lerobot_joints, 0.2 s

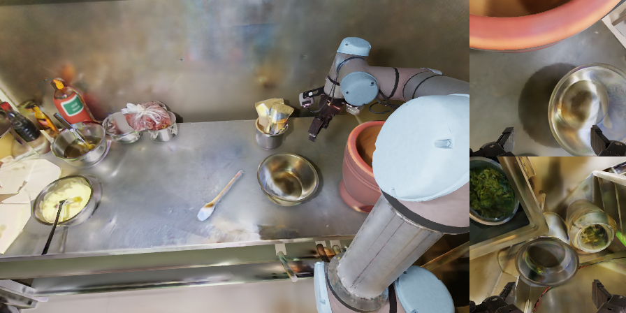R joints 45 -127 110 -95 -70 -42, 375 -286 487, 50 -1 -87, -2 100 -3, 87. L joints 102 -82 106 -110 -85 -56, 454 492 219, -8 8 -99, -93 36 10, 87. Camera -225 551 866, 59 22 -78, 33 -94 -2
{"right_j1.pos": 45.1, "right_j2.pos": -127.1, "right_j3.pos": 110.4, "right_j4.pos": -95.4, "right_j5.pos": -70.1, "right_j6.pos": -41.6, "right_grip.pos": 100, "left_j1.pos": 102.4, "left_j2.pos": -82.3, "left_j3.pos": 106.1, "left_j4.pos": -110.2, "left_j5.pos": -85.0, "left_j6.pos": -55.6, "left_grip.pos": 100}

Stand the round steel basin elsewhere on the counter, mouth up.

{"right_j1.pos": 45.1, "right_j2.pos": -127.1, "right_j3.pos": 110.4, "right_j4.pos": -95.4, "right_j5.pos": -70.1, "right_j6.pos": -41.6, "right_grip.pos": 100, "left_j1.pos": 108.9, "left_j2.pos": -73.3, "left_j3.pos": 104.7, "left_j4.pos": -112.0, "left_j5.pos": -86.2, "left_j6.pos": -63.5, "left_grip.pos": 100}
